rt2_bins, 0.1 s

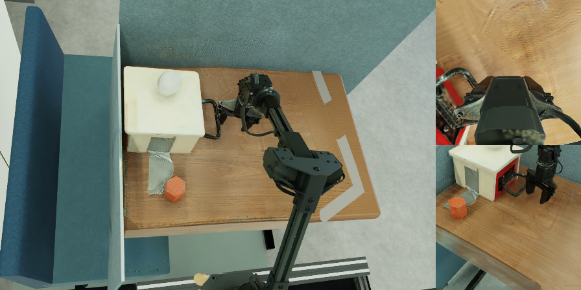R 409 -29 31, 0 -1 -100, -32 -95 1, 46. Camera -6 251 788, 41 -27 -87, -10 -96 25

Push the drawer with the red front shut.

0 128 122 133 127 128 129 46
